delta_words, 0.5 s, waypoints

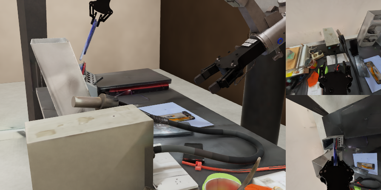R -176 77 1140, -40 91 -6, 90 40 15, 13. L 139 170 627, -80 57 -18, -21 2 98, 70. Camera 384, 0 30 95, 100 0 0

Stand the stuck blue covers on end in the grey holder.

R left 67 down 21 near 14 tipaway 1 tipright 6 close 13
